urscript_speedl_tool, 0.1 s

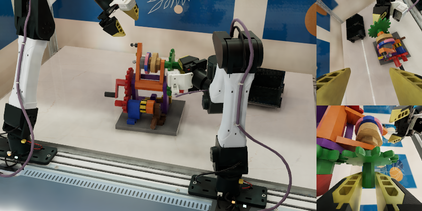R 73 573 1183, -55 -5 83, -1 -100 -7, 22. L -96 471 1269, 64 76 -5, -45 33 -83, 79. Camera 756, 0 52 85, 100 0 0

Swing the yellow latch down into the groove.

speedl(in_tool([0.000, 0.000, 0.000, 0.00, 0.00, 0.00]), a=5) # right
rq_move(255) # right
speedl(in_tool([-0.089, 0.040, 0.055, 0.06, 0.08, 0.03]), a=5) # left
rq_move(39) # left
